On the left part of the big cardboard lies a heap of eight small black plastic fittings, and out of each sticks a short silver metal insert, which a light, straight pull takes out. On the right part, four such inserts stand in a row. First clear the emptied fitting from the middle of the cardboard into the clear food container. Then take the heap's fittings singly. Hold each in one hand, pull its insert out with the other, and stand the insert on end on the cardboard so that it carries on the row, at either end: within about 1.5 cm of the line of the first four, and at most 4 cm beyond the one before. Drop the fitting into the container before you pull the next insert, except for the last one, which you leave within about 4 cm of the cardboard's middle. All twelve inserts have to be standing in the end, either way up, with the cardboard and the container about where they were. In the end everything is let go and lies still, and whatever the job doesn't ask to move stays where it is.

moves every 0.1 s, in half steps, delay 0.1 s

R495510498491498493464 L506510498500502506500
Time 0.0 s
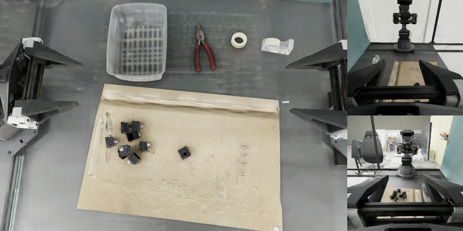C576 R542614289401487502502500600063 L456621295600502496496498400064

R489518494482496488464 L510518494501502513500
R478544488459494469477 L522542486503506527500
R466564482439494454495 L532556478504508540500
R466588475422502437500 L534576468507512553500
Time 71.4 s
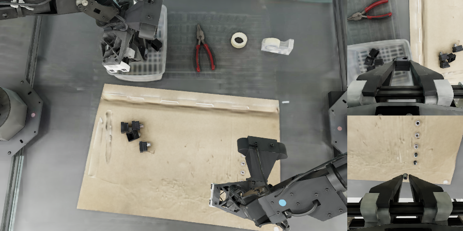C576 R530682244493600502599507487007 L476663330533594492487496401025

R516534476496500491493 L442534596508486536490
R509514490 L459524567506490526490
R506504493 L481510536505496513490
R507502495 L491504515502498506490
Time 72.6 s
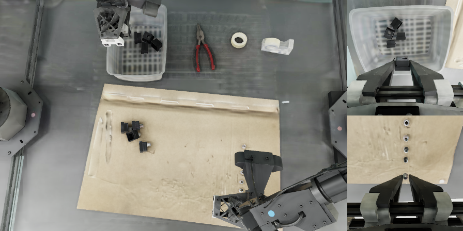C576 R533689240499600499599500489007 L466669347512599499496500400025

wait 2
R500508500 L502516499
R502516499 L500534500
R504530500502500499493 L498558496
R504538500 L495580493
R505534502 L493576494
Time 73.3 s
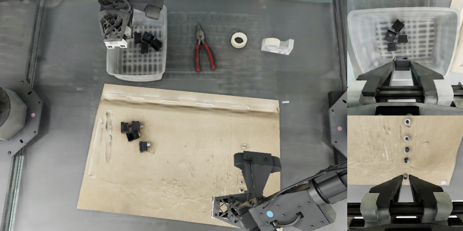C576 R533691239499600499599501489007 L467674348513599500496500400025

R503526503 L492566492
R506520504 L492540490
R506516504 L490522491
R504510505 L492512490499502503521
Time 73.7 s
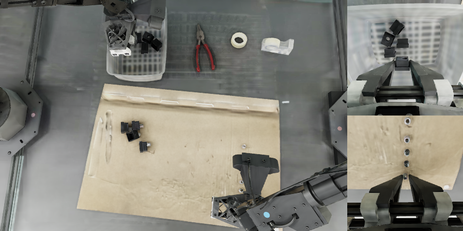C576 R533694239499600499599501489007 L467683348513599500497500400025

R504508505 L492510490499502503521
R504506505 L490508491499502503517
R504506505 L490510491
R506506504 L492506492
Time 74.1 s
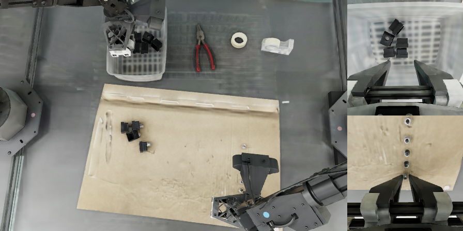C576 R533695239499600499599501489007 L466684348512599500497500400044

R503504503 L498502496
R501504502
hold
hold
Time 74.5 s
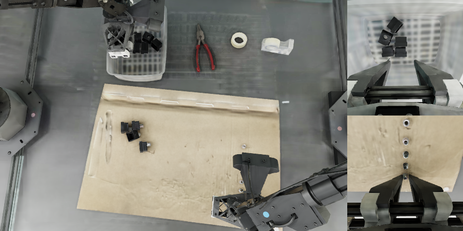C576 R533696239500600500599500489007 L466684347512599500497500400044

L499476498
L499454498
L502424490
L509402485503498497500
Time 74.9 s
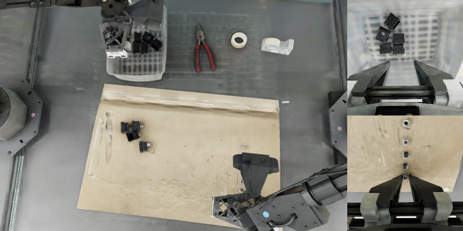C576 R533696239500600500599500489007 L464682346509600498496498400044

R501500502502500499521 L508424442504496498500
R500498500502500499521 L505452403503496501500
R500498500500500500516 L498476360502498504500
L491488339500498506500
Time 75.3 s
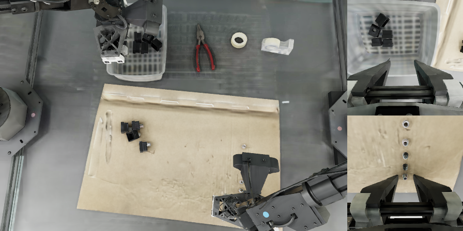C576 R533696240500600500599500488026 L464672335508600499500499400044

R499476498 L488492332503496507500
R499456498 L486496332503496507500
R497432497 L486524352503496507500
R491418495 L487550371501498508500
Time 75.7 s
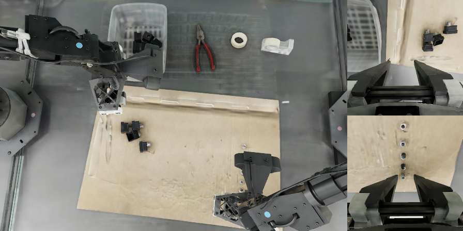C576 R534693240501600501599499488027 L462672305502600500504500400045

R491430495 L491562417
R493446494 L493564453
R491466495 L498540484
R491478495 L498520496
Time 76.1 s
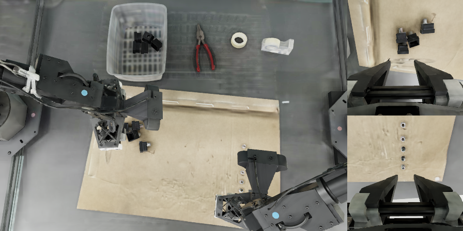C576 R534684240501600501599499488027 L461681291500600500504500400045

R491484495 L499508498
R491484493 L499506498
R491484493 L499504498
R493484494 L499504498
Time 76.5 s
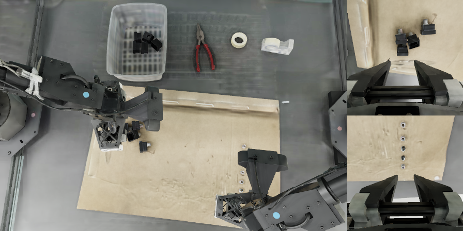C576 R534684240501600501599499488027 L461682291500600500504500400045

R496488495
R497494497
R497498497
hold
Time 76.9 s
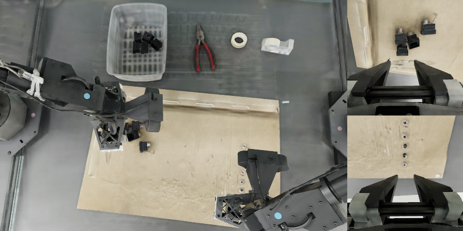C576 R534682240500600500599500488027 L460683291499600500504500400045

hold
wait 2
L496514500
L494526500
L494544500
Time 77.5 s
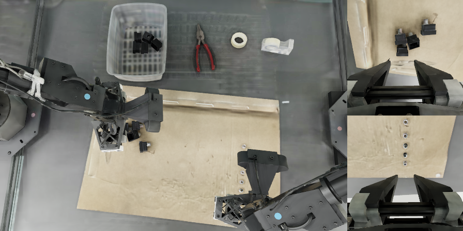C576 R533682240500600500599500488027 L460684291500600500504500400045

L496556502
L503548501
L506538500
L503520501
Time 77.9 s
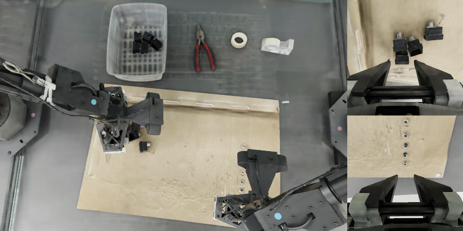C576 R533682239500600500599500488027 L460692291500600500504500400045

L498510501
hold
hold
hold
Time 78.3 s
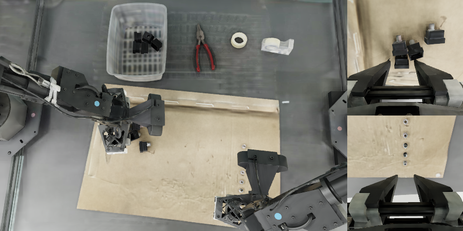C576 R533682239500600500599500488027 L460694291500600500504500400045

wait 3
R498494510502500504500 L502500499500500500460
R492486516503502507500 L502500499500500500460
R476464547507504521500 L500500500500500500470
R463446576511508532500 L500500500500500500476
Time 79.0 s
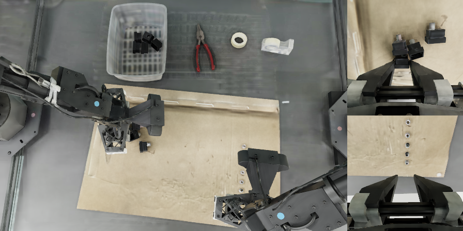C576 R532679240496600501599504489027 L460694291499600500504500400025

R449422610514512544500 L500474500500500500476
R438412632515514552500 L500448500500500500476
R435406640517514556500 L522404502496504486490
R434404638518514558500 L549370503492508471490
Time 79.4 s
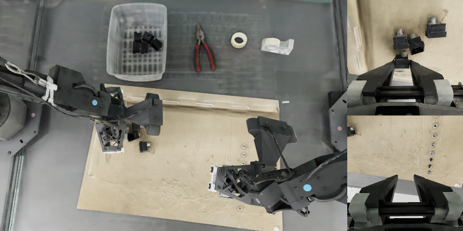C576 R522664257468594508593533484027 L459691291497600501504501400025

R434406638516514558500 L590358508488520444490
R434408638515512557500 L617364516484526424490
R437430619514508548500 L641364521484528411490
R441452603512506538500 L647364525487526406490
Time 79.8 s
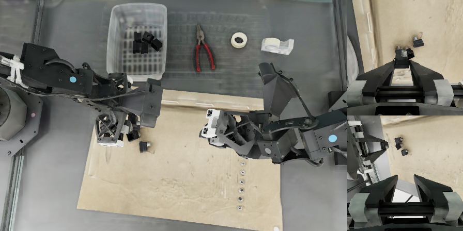C576 R510645279437575518573566480027 L473671291527596491487494401025

R457484568507504523500 L631374523492520412490
R468506542505502511500 L613382522494512422490
R482518520 L574414517494504448490
R489520511 L543444515493496473490
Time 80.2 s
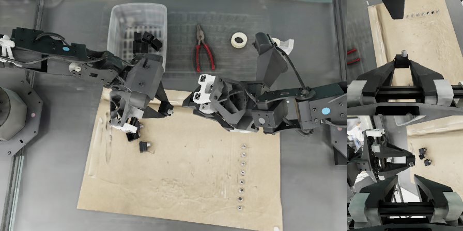C576 R503639290426564522561577480027 L492655293564574479469500405025

R496518510 L522464512495496487490
R498518510 L517470510498498490490
R498518510 L514474512501498491490
R498516510 L513476510501496493490
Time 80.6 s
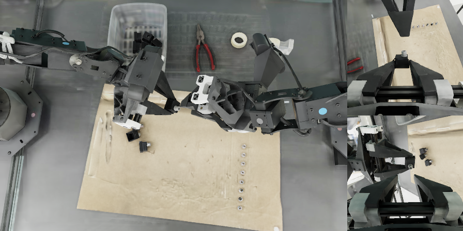C576 R502640290426564522561577481027 L495652293569569477469499405025

R499514507 L511478511500496494490
R500508504 L510478509500498494490
R501506502 L510480509
R501506502 L507486506
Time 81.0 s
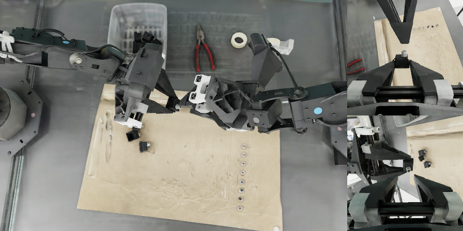C576 R501641291427564522561577481027 L496650294570568478470500405025

L503490501
L501492502
L500496500
L500496500
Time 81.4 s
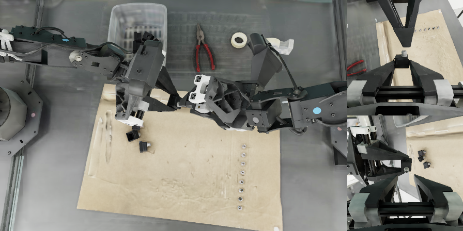C576 R501642291427564522562577481027 L497649294571567478471500404025

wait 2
R499504503
R495508504
R487516505
R482520510
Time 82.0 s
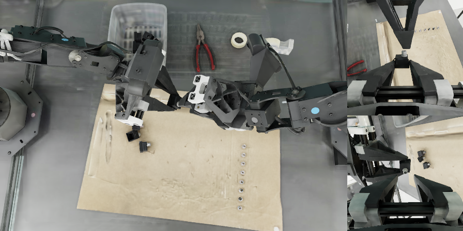C576 R501643291427565522562576482027 L497649294571567478471500404025

R483518507
R484512504
R488502503
R492496501
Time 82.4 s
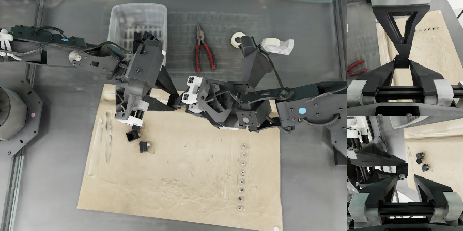C576 R499647293428565522563576482027 L497649294571567478471500404025

R494492500
R496490500
R496490500
R496490500
R496492500
R497494499
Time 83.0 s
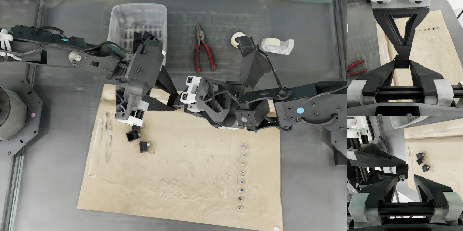C576 R498647293427565522562576482027 L497649294571567478471500404025

R500498500500500500473
R499498498500500500473
R500498500500500500486
R502502499502500499493
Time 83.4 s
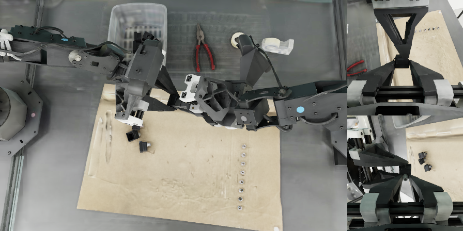C576 R498646293427564522561577481008 L497649294571567478471500404025

R502502499502500499493
R502502499502500499493
R506498498
R511494495
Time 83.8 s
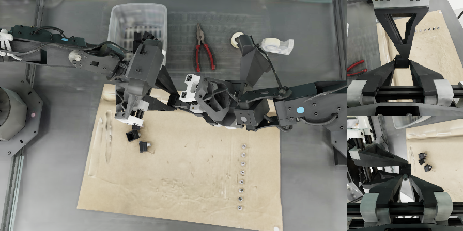C576 R498646293427564523561577482008 L497649294571567478471500404025

R519488494
R526484494
R537486489498496490493
R548494484497494482493
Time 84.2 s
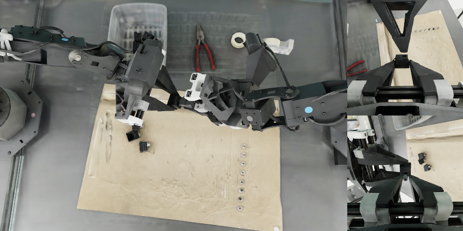C576 R501643293428565523562576481008 L497649294571567478471500404025

R584522473491492452493 L494506516500498506490
R615544465484488426493 L489514535502496514490
R636592458477484410493 L474528578502490532490
R645630457473484405493 L466540616505484543490
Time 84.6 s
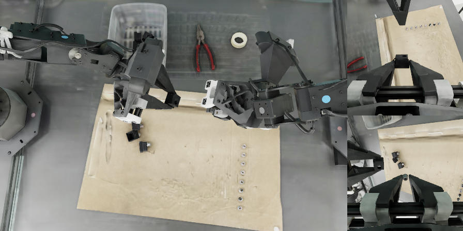C576 R516649289452586516585551484008 L495650297567571479471499404025

R626660465476488417493 L454556645507480553490
R608674474480492430493 L450560655509480559490
R566652486489496459493 L448562656510478561490
R535630496494500481493 L447558659512478560490
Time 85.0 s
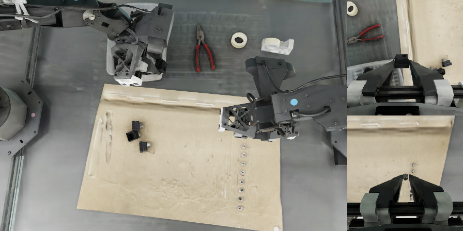C576 R536675283495600503599506489008 L487659321543589489482496402025

R515580500497500493493 L453552637511480552490
R512542502 L460544617511482543490
R512518502 L475530571507488527490
R512512502 L488516540504494514490
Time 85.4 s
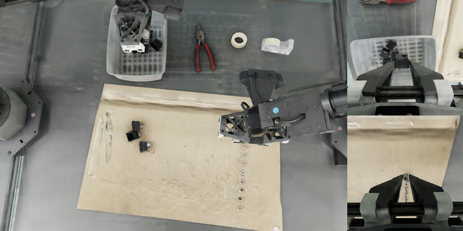C576 R538687283499600501599501490008 L478667343516599498494499400025

R510508502 L498506516502496506490
R513510501 L501504508
R512508502 L500502506
R509508501 L502502506
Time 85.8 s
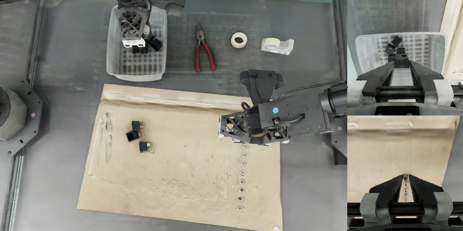C576 R538688283500600501599501490008 L477668346512599500495500400025

R504504500 L502504504
R503502501 L502504504
L502502504
hold
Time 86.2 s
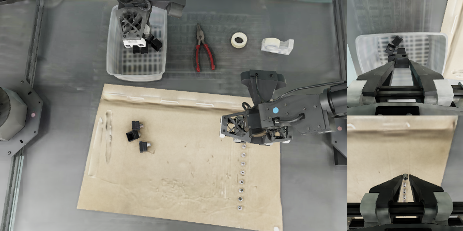C576 R539689283500600501599500489008 L478669346512599500496500400025

hold
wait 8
R500508500 L502516499
R499518498 L504530498
R499528498 L505558496
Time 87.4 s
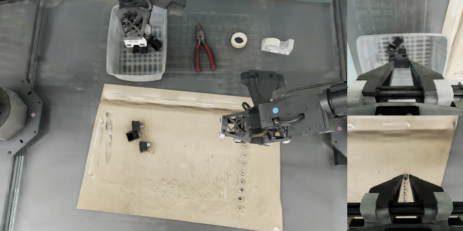C576 R539689283500600501599500489008 L478670347512599500496501400025

R500536500498502501493 L501580491
R502532499 L497578488
R502524499 L495566487
R503516501 L493540488
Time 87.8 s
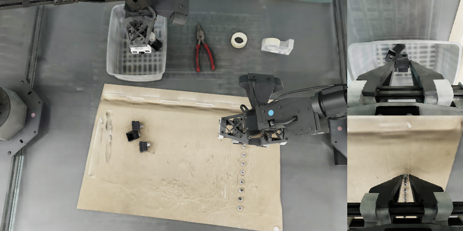C576 R539694283500600500599500488008 L479680348513599501497501400025

R504510500 L493524488
R502504499 L493512488497504503514
L493510488497504503511
R502504499 L493510488497502503508
